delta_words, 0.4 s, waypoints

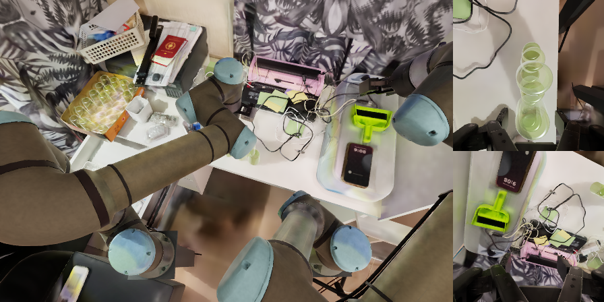R 388 506 418, 0 88 47, -100 2 -3, 67. L -5 760 447, 0 100 0, -33 0 -94, 67. Camera 937, -2 90 44, 100 2 0

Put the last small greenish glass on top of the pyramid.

R right 0 close 1 L left 8 up 15 away 3 close 1
